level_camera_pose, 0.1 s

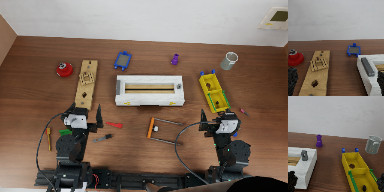R 286 650 262, -3 7 100, 100 -7 3, 89. L -202 648 279, 6 6 100, 100 4 -6, 89. Camera 836, 2 89 45, 100 -2 0
R571663316497507600600493503089 L449662320506506600600504494089

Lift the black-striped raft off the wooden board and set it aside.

L448662323504510599600503495081
